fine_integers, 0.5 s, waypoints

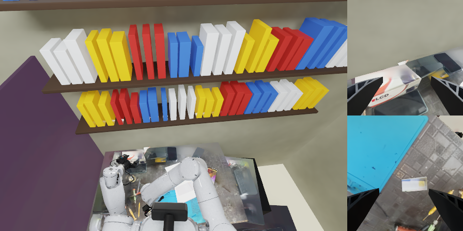R 202 126 69, 0 0 -100, -69 72 0, 82. L 469 301 196, 79 -24 -57, -26 -96 3, 90. Camera -51 -19 1253, 67 3 -74, 5 -100 0
20168,12564,6879,11679,-29161,-26,8158,46890,30095,19567,26361,-3290,13677,8980

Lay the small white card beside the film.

18856,14779,6825,13281,-28423,-12,8204,46889,30095,19566,26361,-3290,13677,8980
